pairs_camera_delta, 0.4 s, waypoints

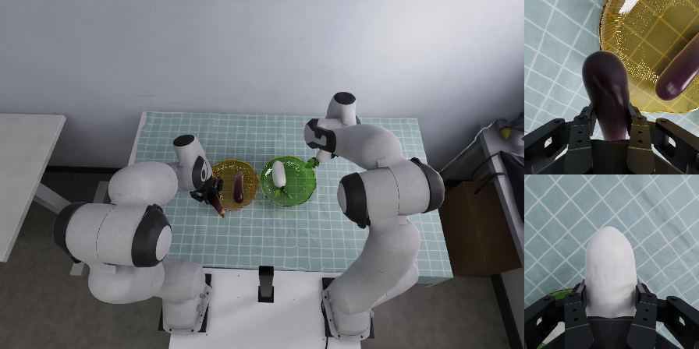R 274 -97 1289, 2 46 89, 73 60 -33, 47. L -199 94 1224, 15 62 77, 85 -48 22, 32. Camera 1255, -1 -46 -89

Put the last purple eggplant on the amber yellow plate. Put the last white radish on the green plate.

R: position x=-88 y=+56 z=-12 rotation rx=-0.1 ry=-12.8 rz=-24.1 grip=-40 | L: position x=+24 y=-81 z=+54 rotation rx=-0.2 ry=+9.6 rz=+19.8 grip=-32
